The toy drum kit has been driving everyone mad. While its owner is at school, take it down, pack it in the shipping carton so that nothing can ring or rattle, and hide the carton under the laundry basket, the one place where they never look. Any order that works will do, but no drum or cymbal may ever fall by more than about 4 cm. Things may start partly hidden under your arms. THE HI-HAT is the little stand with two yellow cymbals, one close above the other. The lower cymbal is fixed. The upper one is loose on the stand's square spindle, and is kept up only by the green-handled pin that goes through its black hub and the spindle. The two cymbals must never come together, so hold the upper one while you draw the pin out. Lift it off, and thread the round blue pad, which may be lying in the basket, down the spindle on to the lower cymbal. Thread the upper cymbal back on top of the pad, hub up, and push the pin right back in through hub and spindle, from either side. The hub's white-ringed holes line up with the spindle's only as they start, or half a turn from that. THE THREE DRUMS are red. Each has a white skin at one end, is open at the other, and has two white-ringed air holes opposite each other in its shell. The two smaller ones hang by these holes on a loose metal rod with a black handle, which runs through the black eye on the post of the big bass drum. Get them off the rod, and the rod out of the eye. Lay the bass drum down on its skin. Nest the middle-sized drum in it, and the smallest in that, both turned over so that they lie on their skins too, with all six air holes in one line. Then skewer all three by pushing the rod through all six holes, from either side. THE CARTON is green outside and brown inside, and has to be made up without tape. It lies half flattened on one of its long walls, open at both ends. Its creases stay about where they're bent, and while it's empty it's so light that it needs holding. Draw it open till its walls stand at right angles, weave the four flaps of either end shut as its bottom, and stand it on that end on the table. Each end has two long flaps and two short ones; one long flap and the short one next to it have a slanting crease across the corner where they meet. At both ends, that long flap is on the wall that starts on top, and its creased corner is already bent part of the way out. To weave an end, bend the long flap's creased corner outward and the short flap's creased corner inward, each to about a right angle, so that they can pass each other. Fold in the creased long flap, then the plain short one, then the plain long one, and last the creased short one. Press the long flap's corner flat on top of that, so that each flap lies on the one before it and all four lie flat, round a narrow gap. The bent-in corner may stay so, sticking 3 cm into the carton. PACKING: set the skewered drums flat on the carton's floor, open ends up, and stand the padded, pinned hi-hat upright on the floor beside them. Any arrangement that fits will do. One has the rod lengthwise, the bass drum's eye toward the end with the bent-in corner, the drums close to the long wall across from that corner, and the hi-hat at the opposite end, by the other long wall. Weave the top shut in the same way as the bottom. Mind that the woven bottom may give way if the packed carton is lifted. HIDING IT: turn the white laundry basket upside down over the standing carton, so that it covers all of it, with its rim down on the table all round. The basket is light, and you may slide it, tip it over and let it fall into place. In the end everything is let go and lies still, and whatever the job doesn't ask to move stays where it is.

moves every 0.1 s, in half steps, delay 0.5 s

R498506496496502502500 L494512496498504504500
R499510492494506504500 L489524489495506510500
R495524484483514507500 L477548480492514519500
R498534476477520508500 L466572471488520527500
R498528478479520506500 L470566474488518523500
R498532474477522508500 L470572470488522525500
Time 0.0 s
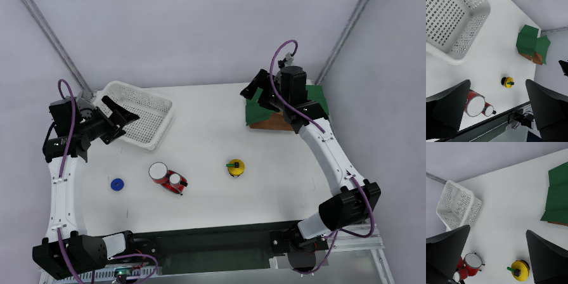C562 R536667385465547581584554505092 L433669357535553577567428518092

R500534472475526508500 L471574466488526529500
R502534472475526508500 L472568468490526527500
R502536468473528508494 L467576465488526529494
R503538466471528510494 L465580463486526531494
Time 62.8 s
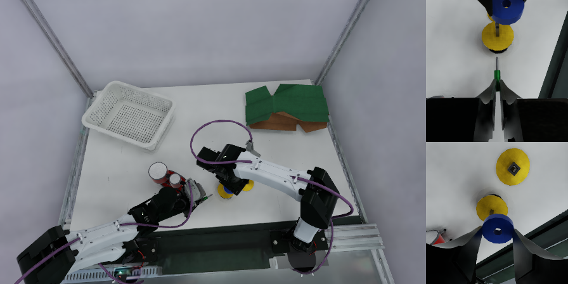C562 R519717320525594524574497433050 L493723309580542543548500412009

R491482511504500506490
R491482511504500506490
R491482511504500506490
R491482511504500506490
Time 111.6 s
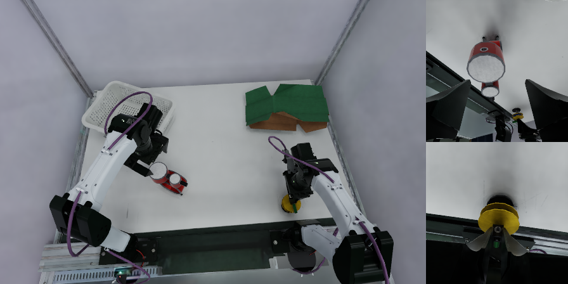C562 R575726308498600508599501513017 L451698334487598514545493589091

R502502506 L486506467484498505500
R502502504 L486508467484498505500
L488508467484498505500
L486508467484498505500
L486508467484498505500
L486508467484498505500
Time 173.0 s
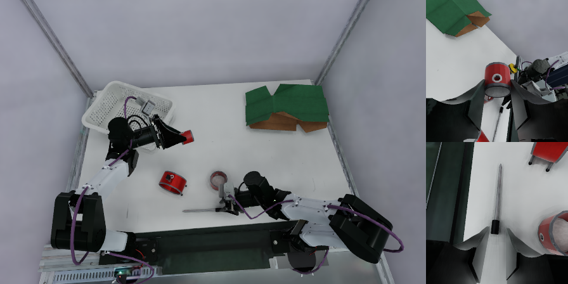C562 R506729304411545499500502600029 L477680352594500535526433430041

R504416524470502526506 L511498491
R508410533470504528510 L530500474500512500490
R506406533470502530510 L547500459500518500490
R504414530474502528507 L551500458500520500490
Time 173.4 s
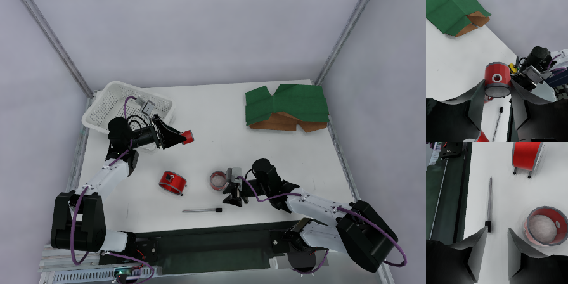C562 R509721310407538499505515599036 L477680352594500535526433430041

R505414537476504526510 L562500445500524500490
R504418530476502526509 L565500439500526500490
R507414537476504526507 L574500429500528500490
R504426532484504523500 L559502442500524500490
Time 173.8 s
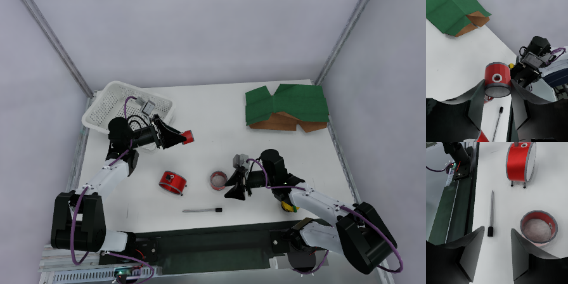C562 R511713314404527497506530595048 L478680351594500534525433430041

R505416539482504525505 L557504442498522500490
R507410541480504527505 L554506448498522500490
R509412545480506527500 L554506448498522502490
R509414541482506525500 L543506457498516502490
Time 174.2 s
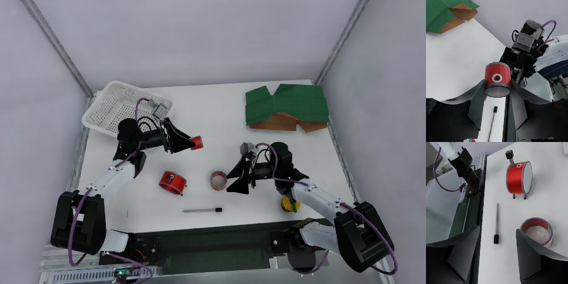C562 R513704319401515498505544590061 L487679345597499523517433427041

R508420533484506523500 L526506476498510502490
R506424531489506519500 L517506485496506502490
R506432531491506517500 L515506487496506502490
R504440528493506515500 L515506487496506502490
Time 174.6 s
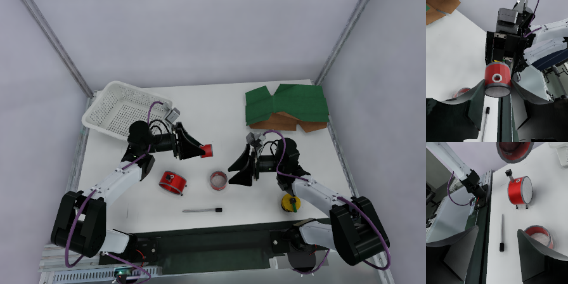C562 R514697324400505500503555584065 L496679337599499512508434425041

R504450524495506512500 L513506487496506502490
R504456522495506512500 L511508491
R504456522497506510500 L511508491
R504458526497508512500 L511508491
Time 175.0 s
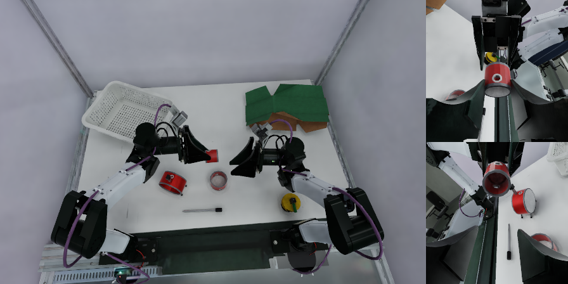C562 R516689327400496502499563578065 L500679334600499507505434425041

R504458528495508510500 L511508493
R502462524497508510500 L509508493
R502466522499508508500 L509508493
R500472520502508506500 L509508493
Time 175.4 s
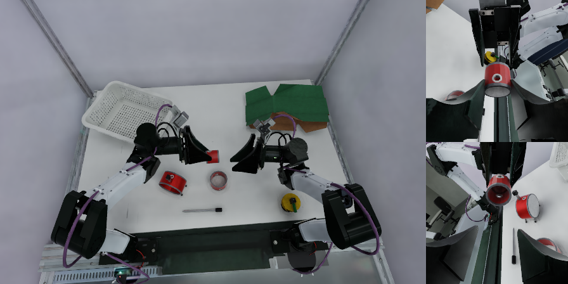C562 R516685329400492502497566575065 L500678333600499506504435424041

R500476520502508506500 L509508493
R500476522502508506500 L509508493
R500478522502508504500 L508508495
R500478522502508504500 L506506496
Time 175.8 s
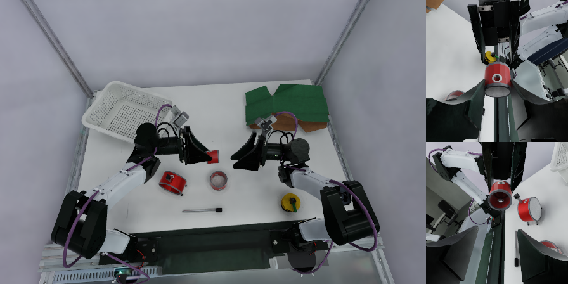C562 R517683330401490503495568573065 L500678333600499506504435424041

R500478522502508504500 L504506500
R500478520502508504500 L502506502
R500478520502508504500 L502506502
R500478520502508504500 L502506502
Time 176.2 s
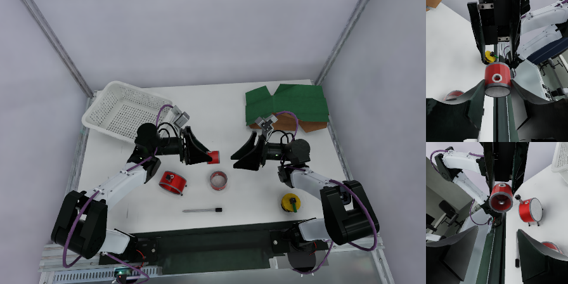C562 R517682330401489503495568573065 L501679332600499505503434425041

R500478520502508504500 L502506502
R500480520502508504500 L502506500
R500482520500508504500 L502506500
R499488516498508504500
R499490512498506504500
R499492512498506504500
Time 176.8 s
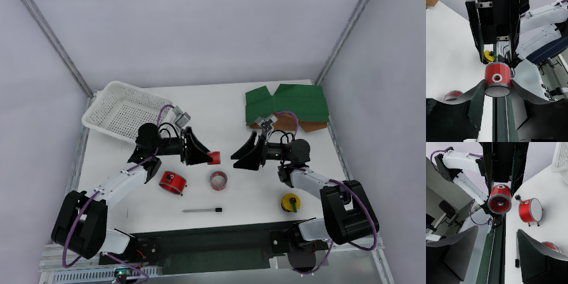C562 R517682330401489503495568573065 L501679332600499505503434425041

R499492512498506502500
R499492512500506502500
R499492512500506502500
R499492512500506502500
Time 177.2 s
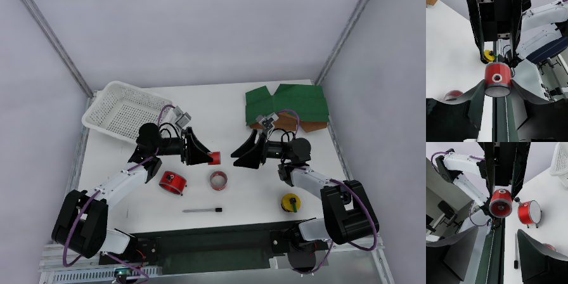C562 R517681331401489503495567574065 L501679332600500504503433426041

R499492512500506502500
R499492512500506502500
R499492512500506502500
R499492512500506502500
R499494510500506502500
R499496508
R500498504
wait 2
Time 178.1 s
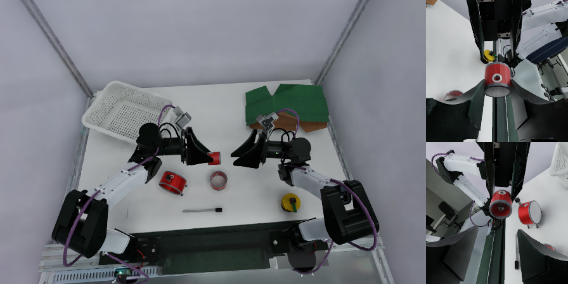C562 R517680331401488504495568573065 L502679332600500504503433426041

hold
hold
R494496500
R486496499
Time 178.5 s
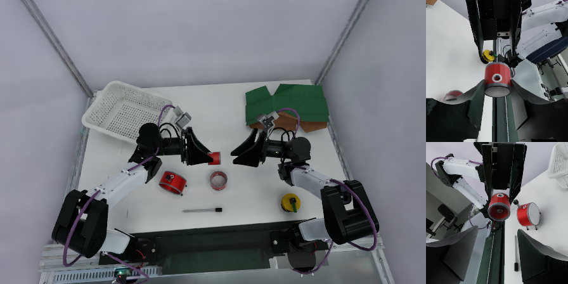C562 R517680332401488506496568573065 L502679332600500504503433426041

R472494498
R464492497502502498500
R468492494
R472494496
R474498498
R472500498
R472500496
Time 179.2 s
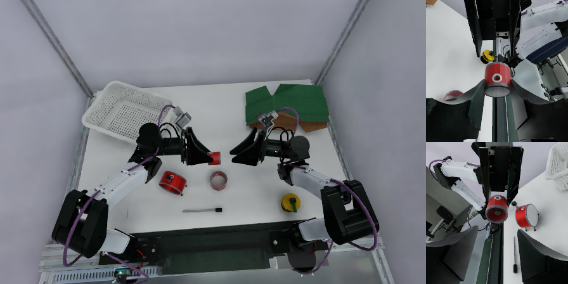C562 R515680334401488507497569573065 L502679332600500504503433426041

R476500496
R476500496
R480502496
R482502497
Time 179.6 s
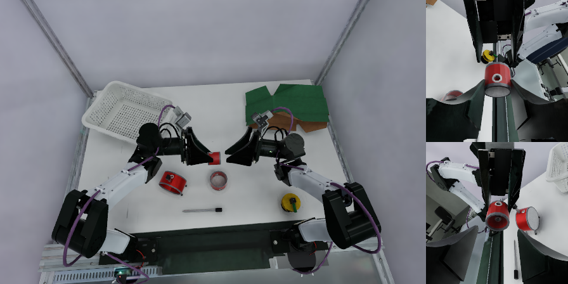C562 R511679333401489508498568573065 L502679332600500504503433426041

R484504497
R486504497
R488504495
R490506497
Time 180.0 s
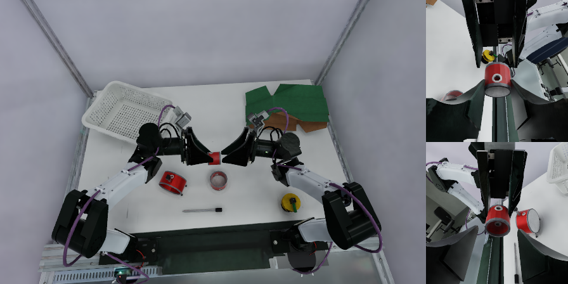C562 R508679333401489509499568573065 L502679332600500504503433426041

R492506495
R492506495
R492506495
R492506495
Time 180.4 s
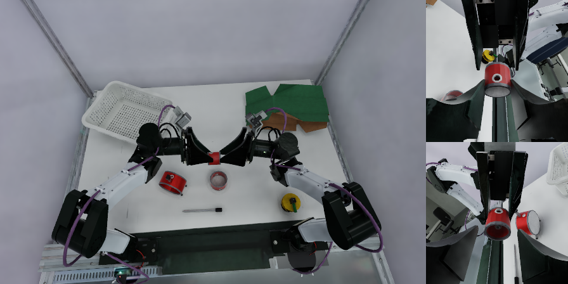C562 R507678333401489509499568573065 L502679332600500504503433426041

R492506493
R492506495
R492506493
R492506493
R492506493
R492506493
R492506493
R494506496
R496504498
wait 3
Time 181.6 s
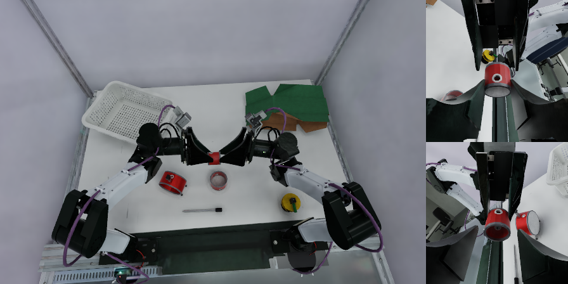C562 R506679333401489509499568573065 L502679332600500504503433426041

hold
hold
hold
R500498498502498502460
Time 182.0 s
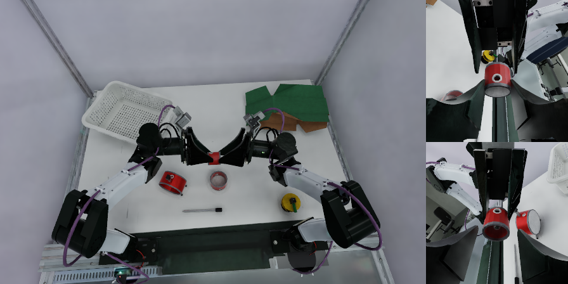C562 R506679333401489509499569573065 L502679332600500504503433426041

R500498498502498502460
R500498498502498502460
R500500498500498500460
R500498498500498500460
R500498498500498500460
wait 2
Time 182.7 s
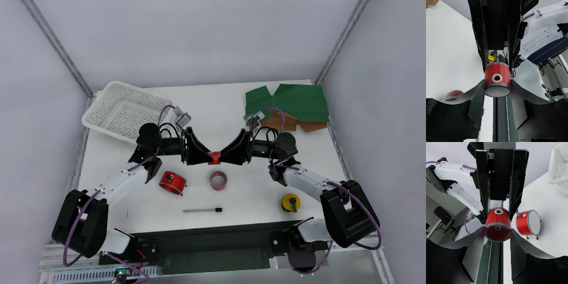C562 R506679333401489508498568573042 L502679332600500505504434425041

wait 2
L498498498500500500514
L498498498500500500510
L500498498500500500510
hold
R502504498
R502504498
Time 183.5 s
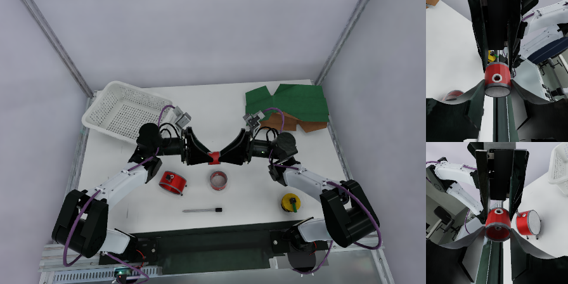C562 R506679333401489508498568573042 L502680332600500505504434425041

R502504500 L498498500500500500510
R502504500 L498498500500500500510
R502504500 L498498500500500500508
hold
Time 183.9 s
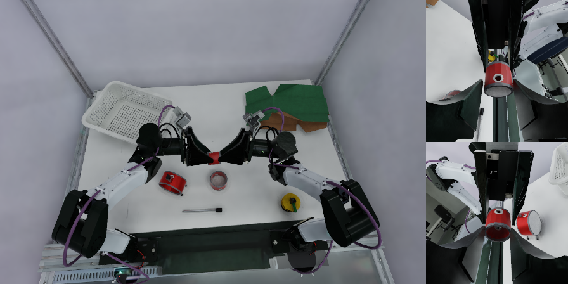C562 R506679333401489507497567574042 L502680332600500505504434425052

R502504500
hold
L496498502
L496500502
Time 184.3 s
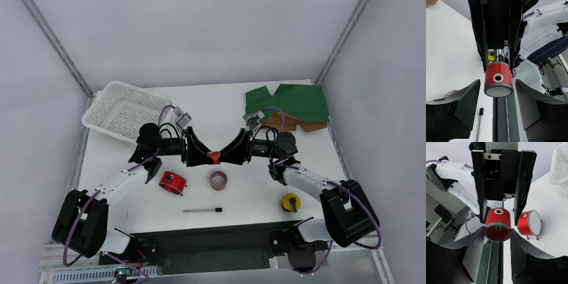C562 R506679333401489507497567574042 L502679332600500505504434425060

L478500500
R502504498 L462500501
R510506499 L444502500498494504500
R520508500 L432500499497490508500
R531518494492506493490 L438498495495482516500
R541526491487510489490 L448504494492478525500
R542540479480514478490 L458518497485472533500
R538550473474518472490 L463526507481464539500
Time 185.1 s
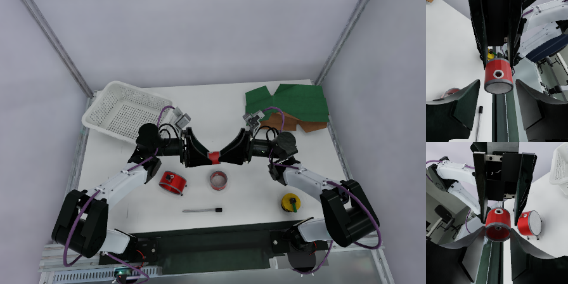C562 R506679333401489507497567574042 L500680332600501504503433426061

R532568470469522465490 L463524517481458543500
R532588474461526461490 L461524517483456545500
R532602478455528458490 L461522515484456547491
R532608476451530456490 L459522513484458549491
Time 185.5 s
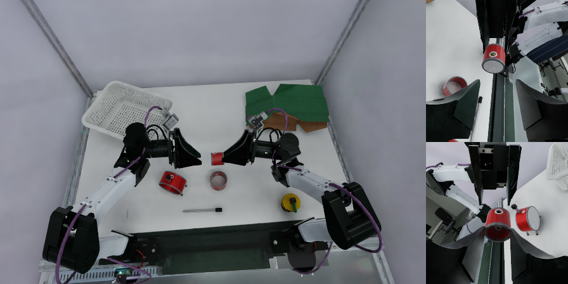C562 R509681332401491510501571571042 L491679330599506510512431429061

R532608472451530454490 L457524507486464551488
R535606469453528454490 L454528502490470553494
R533602466457526455490 L448532498494478558493
R533598466459524453490 L442536494495484562500
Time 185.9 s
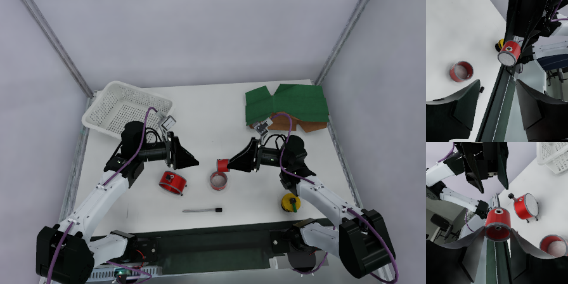C562 R514685328402504519515577562042 L487682331593525525536428440060

R530590470466520449490 L440536491495490564495
R526580474472514446490 L438542491495494566500
R521562486482508442490 L439550489493496568500
R516546495491502439490 L437550487491496567500
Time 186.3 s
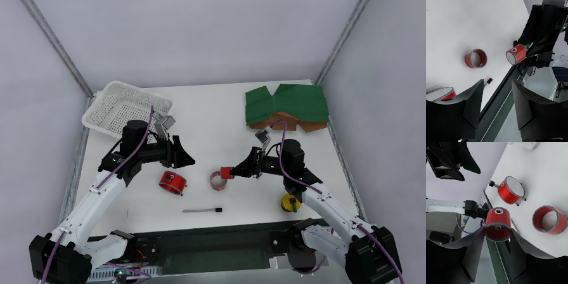C562 R518696325408526530537583542042 L483685332580547536559434454048

R516542499495500437490 L435544489493498568500
R520544496495498435490 L433538491495498566500
R525544494495498435490 L432534493495498566500
R527544494495498435490 L433532491495498564500
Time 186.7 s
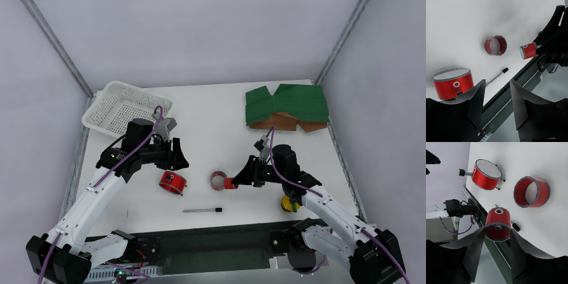C562 R521708321420551530558578523042 L477689330563567538577450460043

R527540494495498435490 L440524493496498556500
R529538494495498435490 L448516496498498548500
R530536496495498435490 L460504501501498534500
R532534496495498435490 L472496504502500524500
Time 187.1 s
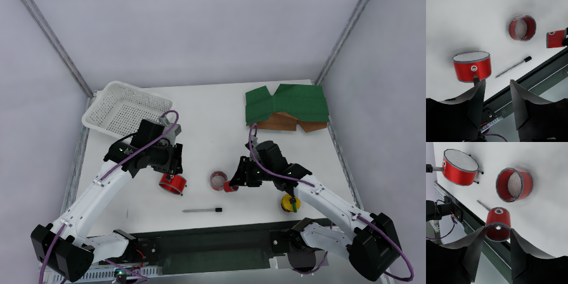C562 R520714321436572527577560520042 L470697327541585534589472463043

R533534494495498437490 L479492506503500514500
R533532492493500439490 L485490507503502510500
R533530492494500449490 L489490507503502508500
R533526492497502460490 L489490507503502508500
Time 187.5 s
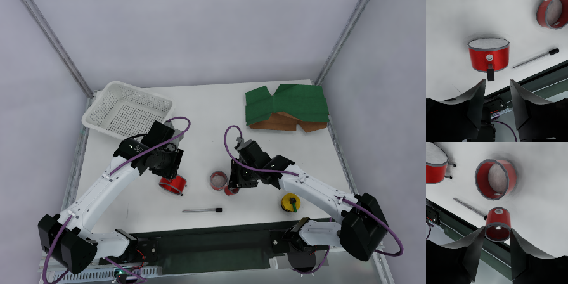C562 R520720320458588522590538520042 L464702325520593530593491464043

R531516492498502470490 L489490507503502508500
R527508494500502480490 L491490507503502508500
R520508498501502486490 L491490507503502508500
R516510497501502490490 L492490505504502506500
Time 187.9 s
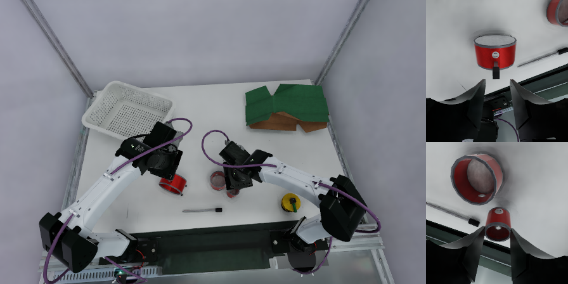C562 R521727320483597519597513522042 L462702325515594530594496465043

R516510497501502490490 L492490505502504506500
R514516495499500492490 L494490506502504506500
R517518493499500490490 L494490506502504506500
R519516491499500490490 L494490506502502506500
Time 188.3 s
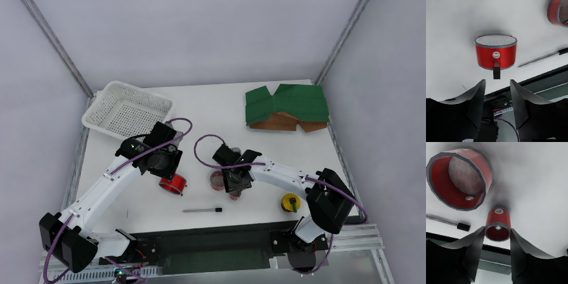C562 R523731319494598517598502522042 L462702325515594531594497465043

R519514491497500490490 L494490506504502506500
R519510491499500490490 L493490508504502506500
R519508491499500490490 L494490506504502506500
R519508491499500492490 L493490508504502506500
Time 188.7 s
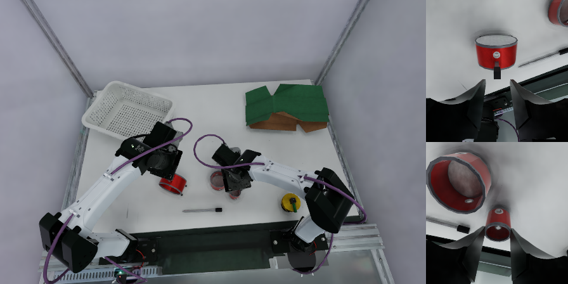C562 R522731320494598518598502522042 L462702325515594531594497465043

R521508490499500492490 L493490508504502506500
R521508490497500490490 L493490508504502506500
R521508490497500490490 L493490508504502506500
R521506490497500490490 L493490508504502506500
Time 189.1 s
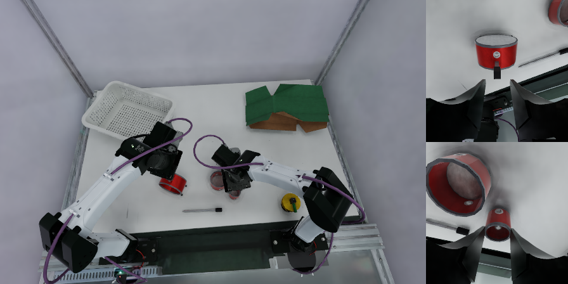C562 R522732320494598518598502522042 L462702325515594531594497465043

R521506490497500490490 L494492506502502506500
R521506490497500490490 L496496504
R521508490497500490490 L496500500
R521506490497500490490
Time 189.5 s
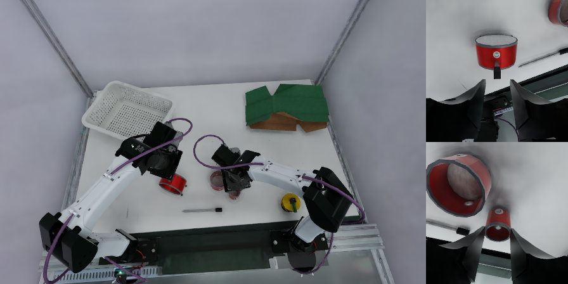C562 R522732320494598519598502521042 L462702325515594531594497465043

R521506490497500492490
R521506490497500490490
R521506490497500490490
R521506490497500490490
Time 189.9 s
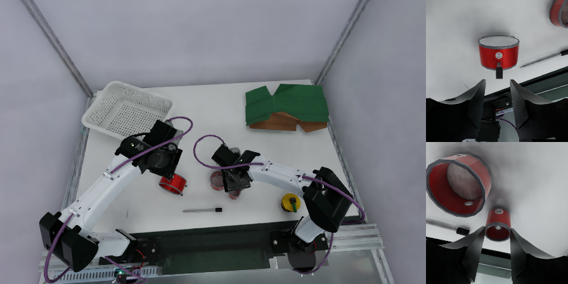C562 R522732320494598519598502521042 L461701326513594532593499465043

R521506490497500490490
R521506490497500490490
R521506490497500492490
R519506489497500492490
R515506491498500494490
R515506491498500494490
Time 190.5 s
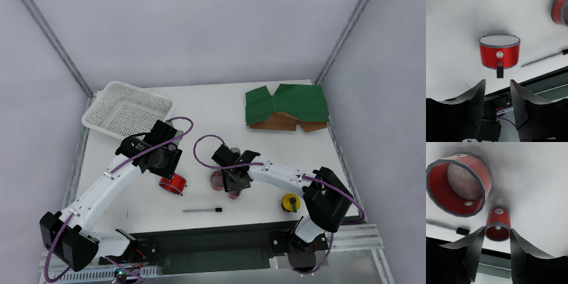C562 R522732320494598519598502521042 L461701326512594531593500464043

R515506491498500494490
R515506491496500494490
R515506491496500494490
R515506491496500494514 L504508500
R513506491496500494509 L506516502
R513506491498500494517 L508530503500502500500
R506502494498500498507 L508544505
R500498500500500502510 L506550502
R496494502500500502505 L502550500
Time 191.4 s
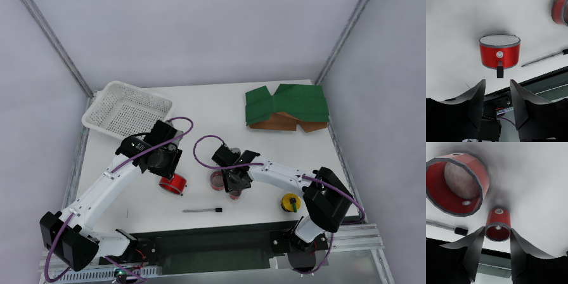C562 R523732320495598519598500521042 L461701326512594531593500464043

R496476504 L502536502
R498458504502502504500 L502526504
R507440515505508510500 L502520502
R514422529509514519500 L500518502
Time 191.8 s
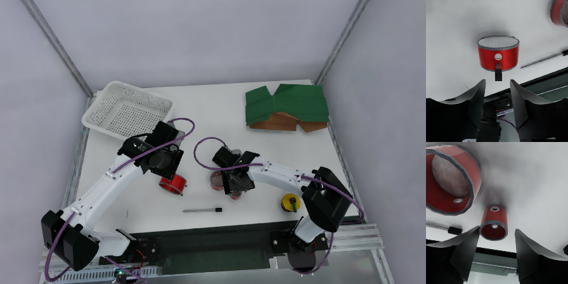C562 R525734319499599517598497521058 L462703326512594531593500463043

R531426546514522529500 L498518498
R547436562517530537500 L498518498
R531458546514522531500 L496520496
R533480541516516529500 L496520496
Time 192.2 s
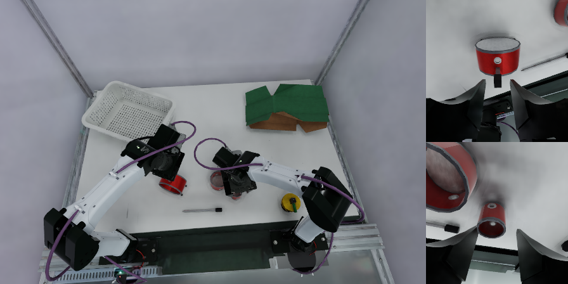C562 R527733318502599515598495521062 L462707326513594531593500463043

R531490546520514530500 L498518496
R527490546520512530500 L498518498
R535482561528514530500 L498518498
R531476571536512529500 L498518498
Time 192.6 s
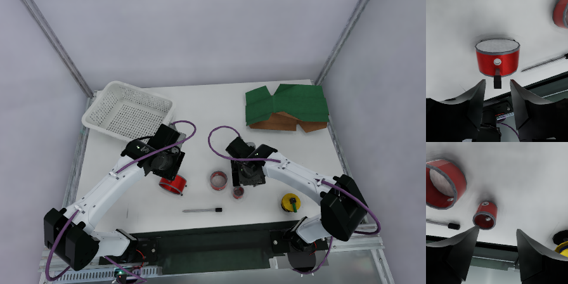C562 R535725324497598521600502507062 L462706327513594532593500463043

R529482566536508527500 L498518498
R539480571538510525495 L496518498
R538478577542510525495 L496518498
R534478575540508523500 L496516496
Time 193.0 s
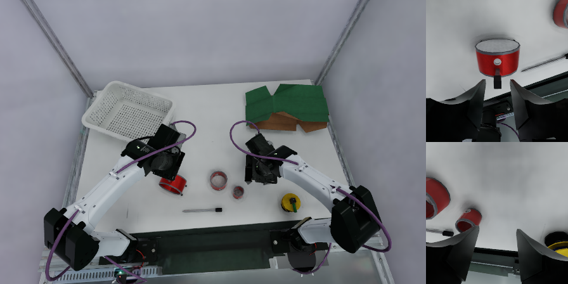C562 R544726327493597525599509494062 L462707327513594532593500463043

R540474579544508523500 L498512498
R542472585546508524500 L498512498
R540470581546508522500 L498512498
R542468585549508520494 L498512498
